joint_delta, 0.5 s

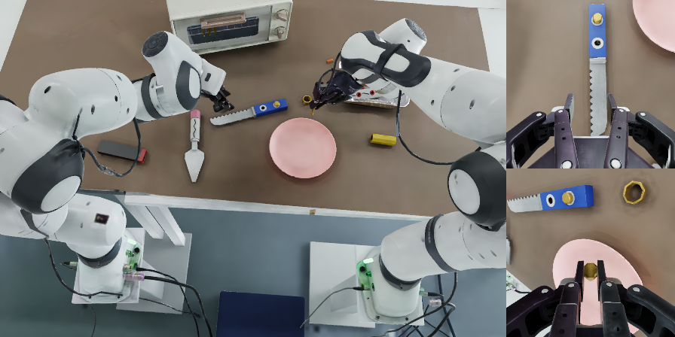R joints 20 -10 -2 -142 42 131 -23, 411 -157 98, -10 53 -84, 21 -82 -54, 15. L joints -10 -11 -31 -146 -49 154 75, 414 96 81, 16 -42 -89, -94 -34 -1, 43. Camera -223 -1 1111, 38 1 -92, 7 -100 2

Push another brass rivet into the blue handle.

R559503519478653623213485 L500500500500500500500501
